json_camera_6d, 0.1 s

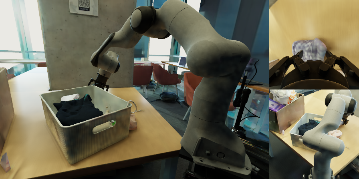R -291 31 1038, -45 87 20, 87 39 30, 85. Camera 415, 5 -95 -30
{"arm": {"position": [-0.291, 0.031, 1.038], "rotation": [-0.180, -0.312, 0.933, 0.873, 0.385, 0.298], "gripper": 0.085}}

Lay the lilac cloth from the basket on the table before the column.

{"arm": {"position": [-0.277, -0.017, 1.023], "rotation": [-0.146, -0.305, 0.941, 0.891, 0.373, 0.259], "gripper": 0.085}}
